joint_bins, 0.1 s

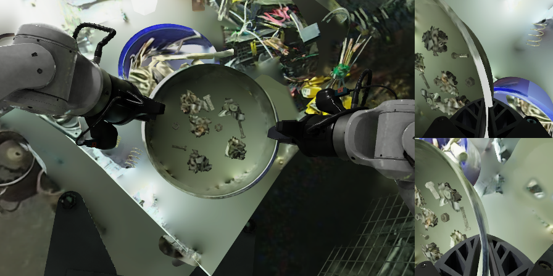R joints -43 -10 43 -119 155 51 -46, 372 -176 161, 23 53 -82, 11 -85 -52, 5. L joints -10 -30 10 -121 17 -29 -46, 380 51 165, 20 -50 -84, 17 86 -47, 4. Camera 104 6 852, 34 -8 -94, 11 -99 13

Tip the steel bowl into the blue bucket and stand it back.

131 118 129 134 122 131 127 0 132 133 123 127 134 129 128 0
